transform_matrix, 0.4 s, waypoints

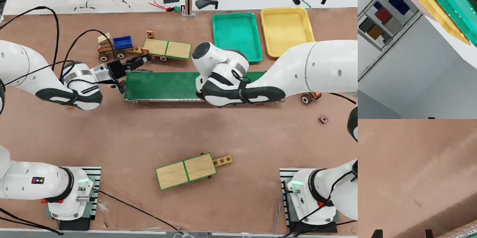R 352 -192 136, -14 -43 -89, 59 69 -43, 38. L 513 171 250, 42 -91 0, 64 29 -71, 43. Camera -22 4 1024, 31 4 -95, 1 -100 -4
right matrix: -0.796 0.587 -0.144 0.352 0.585 0.687 -0.431 -0.192 -0.154 -0.428 -0.891 0.136; gripper: 0.038
left matrix: -0.644 0.641 0.418 0.513 -0.296 0.295 -0.909 0.171 -0.706 -0.709 0.000 0.250; gripper: 0.043

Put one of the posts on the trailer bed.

right matrix: -0.837 0.406 0.367 0.442 0.343 0.912 -0.225 -0.308 -0.426 -0.062 -0.902 0.164
left matrix: -0.645 0.642 0.416 0.514 -0.295 0.293 -0.909 0.171 -0.705 -0.709 0.000 0.250
